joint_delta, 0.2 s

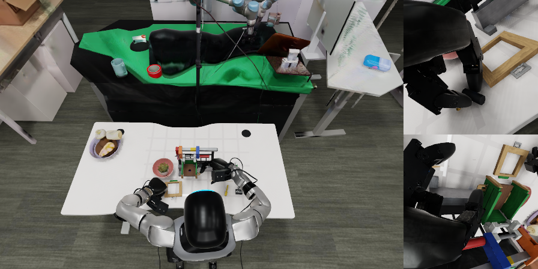R joints -31 -41 41 13 0 -7 16, 294 -39 122, -35 58 -74, 76 64 14, 61, tips -10 50 129, -4 123 127, -44 50 62. L joints -49 59 -105 21 18 -4 31, 252 219 10, -11 17 -98, -54 81 21, 11, tips -14 -78 124, -12 -99 123, -52 -47 58. Camera -146 11 1138, 57 -3 -82, -7 -100 -1

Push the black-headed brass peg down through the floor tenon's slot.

R500500500500500500500507t500501500 L499506502494498501496489
